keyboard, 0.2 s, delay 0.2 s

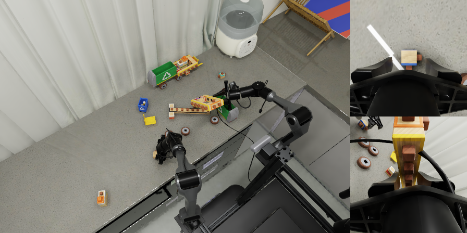R 219 1075 772, -97 26 -1, -22 -79 58, 31. L -92 1254 537, -38 93 0, 7 2 100, 62. Camera 1302, 0 85 52, 100 0 0

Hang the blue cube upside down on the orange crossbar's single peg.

R> x31 L> a1 f6
